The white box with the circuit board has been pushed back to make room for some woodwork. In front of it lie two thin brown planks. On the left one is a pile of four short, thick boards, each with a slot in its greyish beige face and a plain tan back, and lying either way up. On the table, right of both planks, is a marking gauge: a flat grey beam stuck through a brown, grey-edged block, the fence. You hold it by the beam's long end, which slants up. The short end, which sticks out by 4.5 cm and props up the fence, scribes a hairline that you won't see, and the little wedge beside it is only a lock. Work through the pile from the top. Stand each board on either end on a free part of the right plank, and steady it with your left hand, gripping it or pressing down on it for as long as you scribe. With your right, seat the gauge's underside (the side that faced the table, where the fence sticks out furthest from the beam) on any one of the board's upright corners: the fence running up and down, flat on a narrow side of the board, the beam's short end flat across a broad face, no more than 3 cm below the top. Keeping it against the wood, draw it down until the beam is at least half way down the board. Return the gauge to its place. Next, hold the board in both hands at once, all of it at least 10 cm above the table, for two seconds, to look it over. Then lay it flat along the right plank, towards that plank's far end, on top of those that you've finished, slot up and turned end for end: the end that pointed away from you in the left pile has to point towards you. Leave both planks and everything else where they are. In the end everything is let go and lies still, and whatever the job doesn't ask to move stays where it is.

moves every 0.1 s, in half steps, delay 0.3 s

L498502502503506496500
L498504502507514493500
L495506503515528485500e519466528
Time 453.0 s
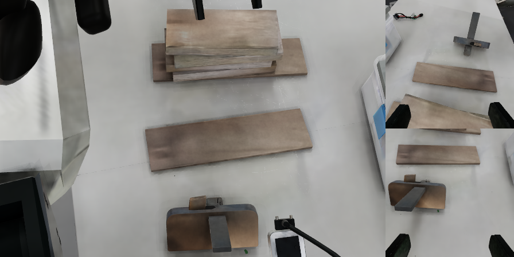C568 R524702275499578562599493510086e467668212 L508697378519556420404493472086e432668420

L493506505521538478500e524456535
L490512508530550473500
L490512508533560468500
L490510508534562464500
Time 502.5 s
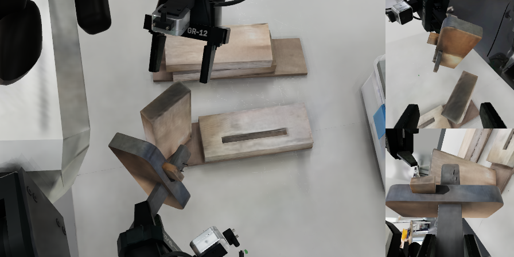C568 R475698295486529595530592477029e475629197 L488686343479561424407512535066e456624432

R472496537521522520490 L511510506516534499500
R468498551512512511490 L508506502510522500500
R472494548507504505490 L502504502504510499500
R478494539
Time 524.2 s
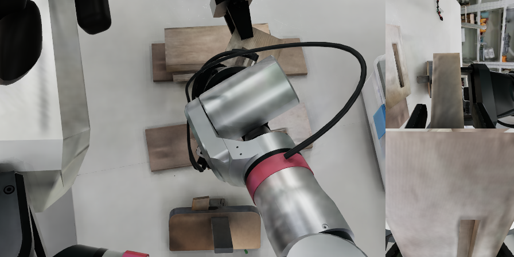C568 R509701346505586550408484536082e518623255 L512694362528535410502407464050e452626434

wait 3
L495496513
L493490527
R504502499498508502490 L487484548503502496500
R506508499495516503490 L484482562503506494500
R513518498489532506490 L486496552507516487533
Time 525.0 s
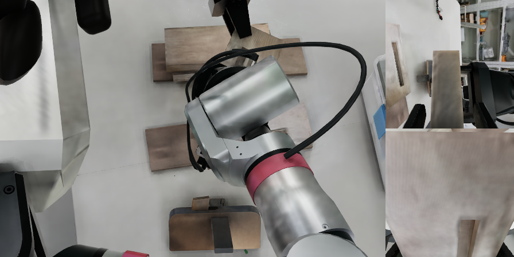C568 R509701346505586551408484536082e518623255 L512693363527534410502406465052e451626435

R517526497484544507490 L489508537508526479533
R520530500482552509490 L491516523510540469521
R523536498480558510490 L494522519512550460505
R525548497477560512490 L495524517513556456500
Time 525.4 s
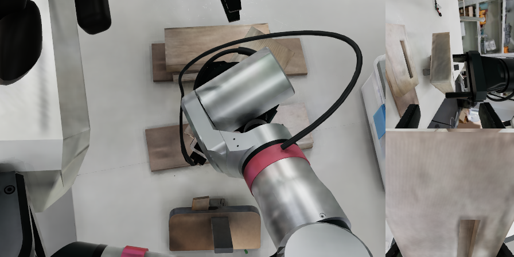C568 R512704345511589543417484554082e518625259 L508691373522535409491408463072e450623435

R525556497477562512490 L497526518515558454500
R525562497478560510490e483554558 L497526518515558452500
R523564496480554510490e477554555 L496524520513558454500
R513568496486538508490 L496526520513560454500
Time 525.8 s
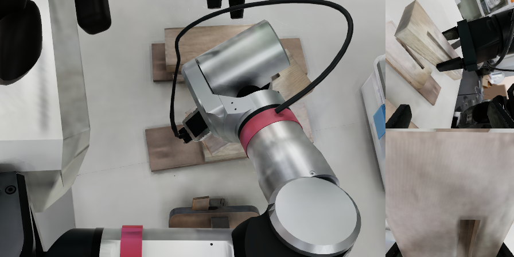C568 R517712344518596522450490586082e517630271 L505696377497541409451420466084e457629432

R511566498491524504490 L496526520515560452500
R503558496495512503490 L496524520515558452500
R501546496 L494524519515560454500
R499526496 L495526517515560454500
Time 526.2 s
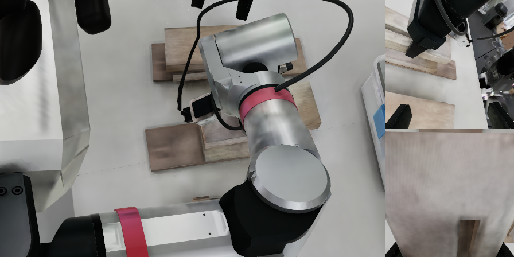C568 R521725344517598505481499598082e513640281 L503702382475555420416447489084e465632427

R501508496 L497526518513560454500
L496526520513558454500
L497526516515558452500
L499528506515560452500
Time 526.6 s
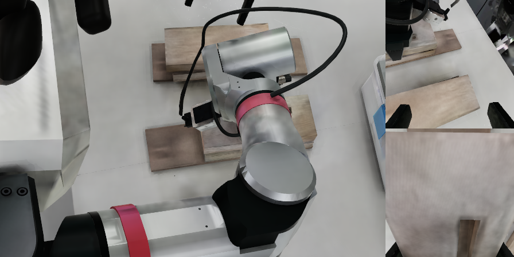C568 R521733343516599503485500599082e511644283 L502708385466573441406478527084e467629426

L500528498515560454500
L503530493515560454500
L504530491513560454500
L504530491513560454500e479504512
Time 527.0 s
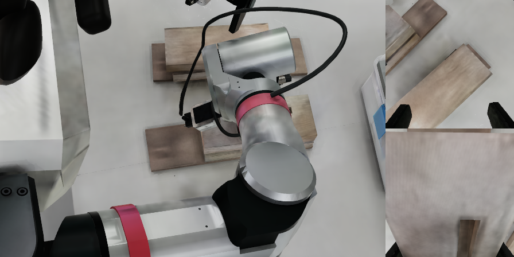C568 R521733343516599503485500599082e511644283 L501715388474590464424504565084e465625428

L503530493513558454500e479508512
L500528492512548462500
L495524493510540469500
L497516495506526481500
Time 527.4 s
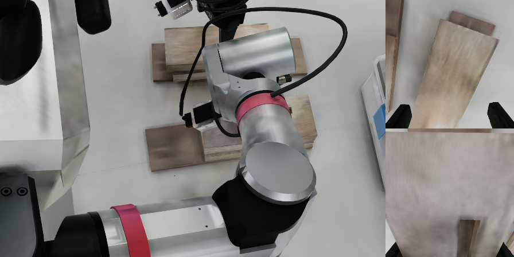C568 R521733343516599503485500599082e511644283 L503722386496598482465516592085e463624429

L496510499504516489500
L500504502503508494500
L498502502
hold
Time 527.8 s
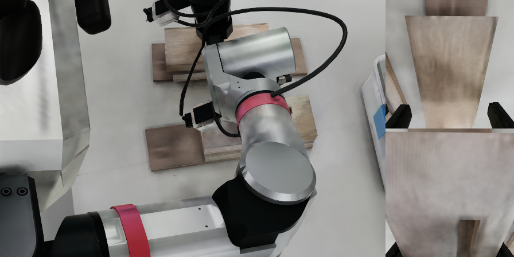C568 R521733343516599503485500599082e511644283 L503726384512598487493514599085e460625431

hold
R500506500 L498508502500496500500
R500510500 L496516501500494500500
R498514500 L496520501
R498514500500500498490 L496518499
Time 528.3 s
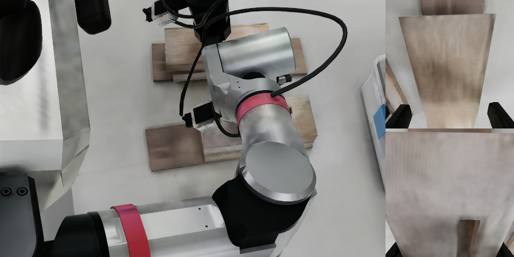C568 R522733343516599503485500599082e511644283 L503726384513598487495514599085e460625431

R498508500500500498514 L497516493
R496504501500500500505 L498516489
R496502501 L500512492
R496496501 L498512498
